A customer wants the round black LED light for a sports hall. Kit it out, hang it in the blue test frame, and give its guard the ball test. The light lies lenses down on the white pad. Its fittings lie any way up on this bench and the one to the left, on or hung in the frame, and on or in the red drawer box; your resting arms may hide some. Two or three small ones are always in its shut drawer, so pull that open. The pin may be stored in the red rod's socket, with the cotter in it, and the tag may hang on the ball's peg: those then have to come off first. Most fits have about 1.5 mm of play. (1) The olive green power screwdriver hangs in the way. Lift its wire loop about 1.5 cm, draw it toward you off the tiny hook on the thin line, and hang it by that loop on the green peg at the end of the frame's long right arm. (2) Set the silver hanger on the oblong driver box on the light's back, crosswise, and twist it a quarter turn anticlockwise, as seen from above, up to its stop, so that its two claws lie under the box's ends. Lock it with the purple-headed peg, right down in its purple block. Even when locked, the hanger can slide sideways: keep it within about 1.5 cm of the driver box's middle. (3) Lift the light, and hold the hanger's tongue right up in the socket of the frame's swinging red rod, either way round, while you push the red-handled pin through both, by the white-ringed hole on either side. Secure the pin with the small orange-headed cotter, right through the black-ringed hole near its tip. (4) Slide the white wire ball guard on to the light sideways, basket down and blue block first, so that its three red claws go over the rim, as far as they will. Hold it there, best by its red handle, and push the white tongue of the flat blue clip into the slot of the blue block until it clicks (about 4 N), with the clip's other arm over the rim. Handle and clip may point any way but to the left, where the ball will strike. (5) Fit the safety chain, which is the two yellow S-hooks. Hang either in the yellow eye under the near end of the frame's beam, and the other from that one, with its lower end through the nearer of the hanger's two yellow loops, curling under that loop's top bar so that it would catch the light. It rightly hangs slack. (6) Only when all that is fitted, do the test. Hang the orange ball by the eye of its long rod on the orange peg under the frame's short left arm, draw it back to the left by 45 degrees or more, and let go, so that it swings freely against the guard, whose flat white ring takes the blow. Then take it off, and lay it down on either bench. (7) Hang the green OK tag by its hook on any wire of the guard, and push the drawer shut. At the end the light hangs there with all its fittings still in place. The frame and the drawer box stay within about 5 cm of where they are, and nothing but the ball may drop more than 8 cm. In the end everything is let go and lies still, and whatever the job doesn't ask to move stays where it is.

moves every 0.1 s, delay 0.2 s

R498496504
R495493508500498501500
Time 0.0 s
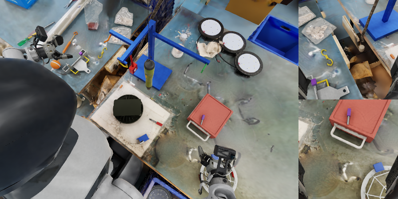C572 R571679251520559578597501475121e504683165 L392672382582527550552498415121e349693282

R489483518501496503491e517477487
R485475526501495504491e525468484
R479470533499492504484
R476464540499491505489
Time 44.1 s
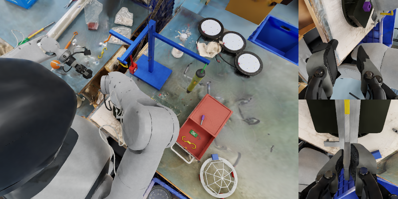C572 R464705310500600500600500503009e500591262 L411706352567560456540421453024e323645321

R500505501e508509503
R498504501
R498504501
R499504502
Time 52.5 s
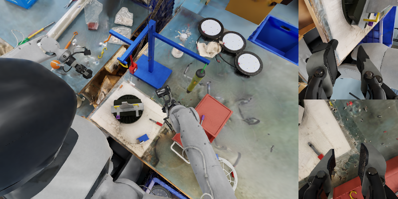C572 R528700308488584552593491535034e546612206 L411706353567560456540421453024e323645321

R564515484485523502500
R563516483483522502500
R563517483482522502500
R557516485484519501500
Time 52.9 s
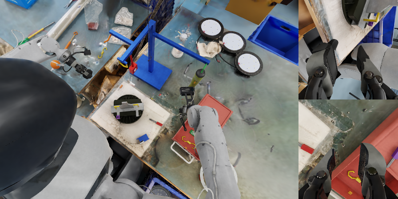C572 R552705302499593537600500502034e546613208 L411706353567560456540421453024e323645321

R551515486486517501500e499513531
R541512488488514501500e499514527
R532510492491511501500
R520508496494507500500
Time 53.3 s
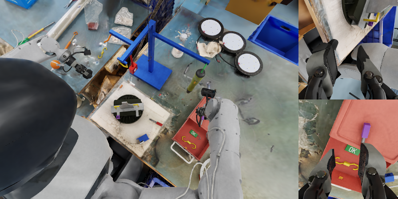C572 R574710295503599516597501475034e545615219 L411706353567560456540421453024e323645321

R513506497496504500500
R505503498
R502502499
R499502499
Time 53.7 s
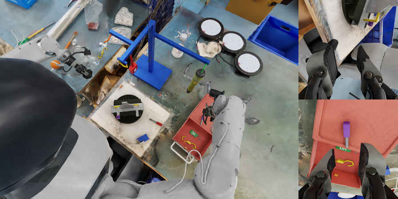C572 R582712294504600508594499466034e545618226 L411706353567560456540421453024e323645321

R499502499
R499502499
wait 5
R500506501499501500500
R500513502498501501500
R499525503496500502500
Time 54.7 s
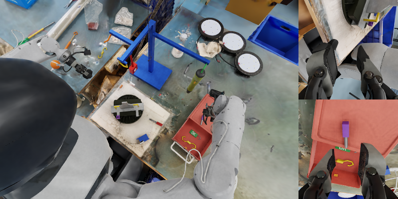C572 R582712293503600507594499466034e545619227 L411706353567560456540421453024e323645321

R498533504494500502500
R497534503495500501500
R498530503
R500520502
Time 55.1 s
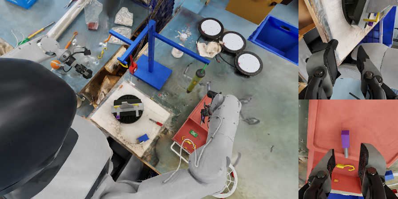C572 R582722294501600501594499465034e543625234 L411706353567560456540421453024e323645321

R500514501
R500506502500500500466
R499502501500500500466e497499506
R500502499499500500479
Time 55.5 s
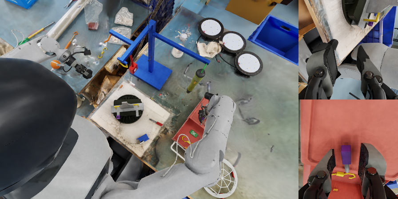C572 R582730295501600500594499465027e542630238 L411706353567560456540421453024e323645321

R502501498499499500488
R501501498499499500488
R501501498500500500488
R501501498
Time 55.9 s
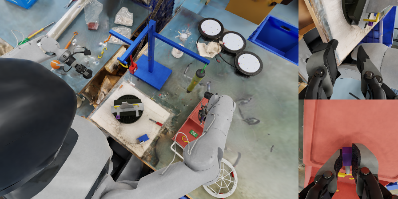C572 R582730295501600500594500465013e541630239 L411706353567560456540421453024e323645321

R500501498
R500501498
R500501498
R500501498
R500501498
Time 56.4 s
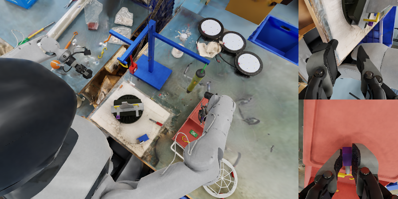C572 R582730295501600501594500465013e542630238 L411706353567560456540421453024e323645321

R500501498
R500501498
R500495498
R500490498
R490480496504498501490
R480472494510496502490
R462471488517494505490
R449473483522492507490
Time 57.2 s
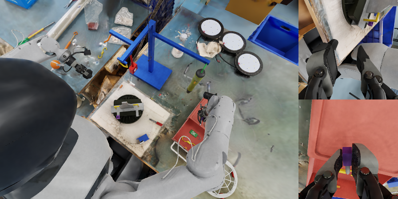C572 R578726294500600504595502467013e543625232 L411706353567560456540421453024e323645321

R442476480524491508490
R442475481525492509490
R441476482525492509490
R441477484525492508490
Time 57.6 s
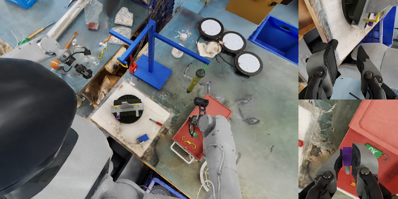C572 R558716288490594533597517482013e546619202 L411706353567560456540421453024e323645321

R440480488524492507490
R441481492524492507490
R441485496523492506490
R441489498522493506490
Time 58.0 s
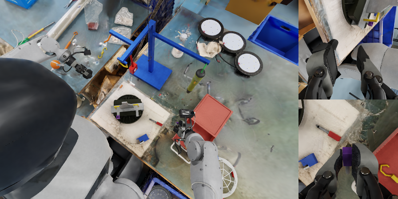C572 R533709282475577559596528504013e539633172 L411706353567560456540421453024e323645321

R439494499520493505490
R439499501519493504490e478522484
R437502505519492503490e491515496
R438502509519492503490
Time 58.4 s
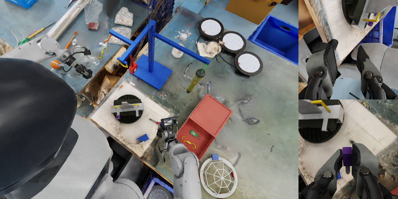C572 R509705283464553577593527524013e527647160 L411706353567560456540421453024e323645321

R438505511518492501490
R438508514517492500490
R439506518518493501490
R440504521519494502490
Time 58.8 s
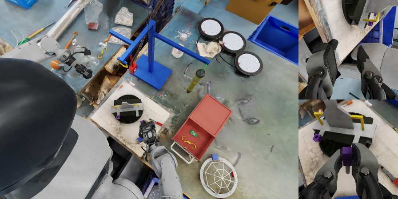C572 R484707286454532583589519542013e524657161 L411706353567560456540421453024e323645321

R446504518517494502490
R452505516515495502490
R462505513511496501490
R468504510508497501490
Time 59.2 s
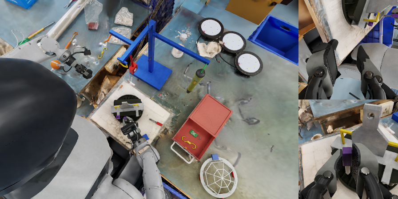C572 R461710293446510584584506553013e510679165 L411706353567560456540421453024e323645321

R480502508506498500490
R488502505503499500490
R496501503
hold
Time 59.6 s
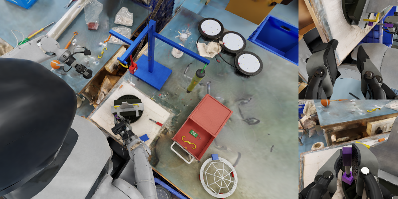C572 R449711296443501582582500557013e503687169 L411706353567560456540421453024e323645321

hold
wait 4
R500502500
R501504500501500501490
R501504500
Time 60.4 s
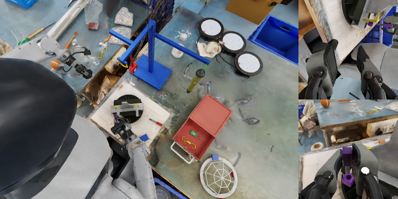C572 R449711297443501582582499557013e502687170 L411706353567560456540421453024e323645321

R500505501
R500505501501499500490
R500505500
R500505500
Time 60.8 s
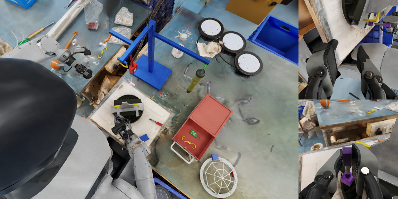C572 R449713297443499582582499557013e502688171 L411706353567560456540421453024e323645321

R500505500
R500505500
R500505500
R499505500
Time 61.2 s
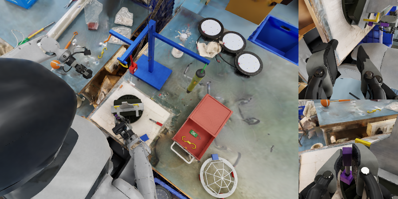C572 R449715297443499582582499557013e502689172 L411706353567560456540421453024e323645321

R500505500
R500505500
R500505500
R500506500
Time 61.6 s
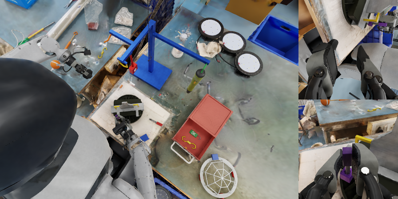C572 R449717297442499582582499558013e501689172 L411706353567560456540421453024e323645321

R500506500
R500505500
R500505500
R500505500
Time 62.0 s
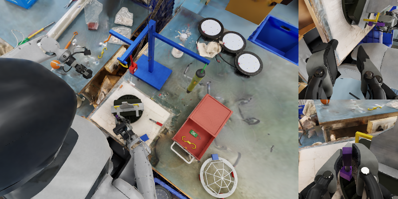C572 R449719297442499582582499557013e501690173 L411706353567560456540421453024e323645321

R500506500
R500506500
R500506500
R500505500
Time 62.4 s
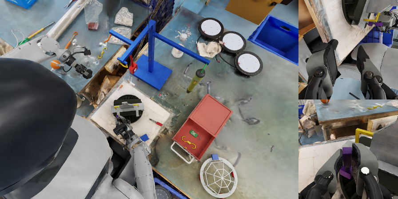C572 R449721297442499582582499557013e501690173 L411706353567560456540421453024e323645321

R500505500
R500503500
R500503500
R500503499
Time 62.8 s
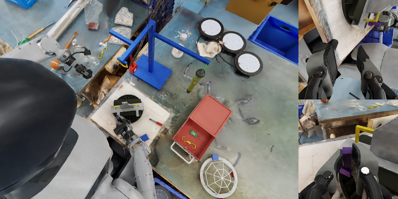C572 R449722297443498582582499557013e500691174 L411706353567560456540421453024e323645321

R500503499
R500503499
R500503499
R500502499
R500502499
R500502500500500500516
R500502500500500500516
R500501500500500500512
R500496501
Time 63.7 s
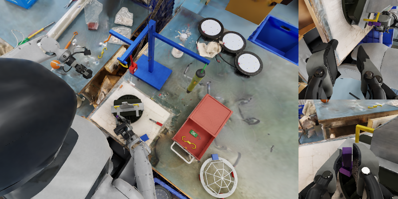C572 R449723297443499582582499557020e500691174 L411706353567560456540421453024e323645321

R500497501
R500498500
R500498500
hold
